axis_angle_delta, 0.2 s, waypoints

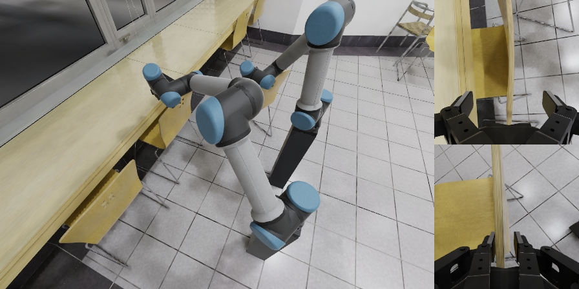R 379 -414 58, -11 -51 -85, -80 56 -23, 23. L 774 7 151, 19 -34 -92, -97 9 -23, 85. Camera 171 672 887, 24 -55 -80, -92 -40 0

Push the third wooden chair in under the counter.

right position: -0.1 0.0 0.0; rotation: 0.40 0.77 0.50 0.2; gripper: 2.5
left position: 0.0 0.0 0.0; gripper: 8.5
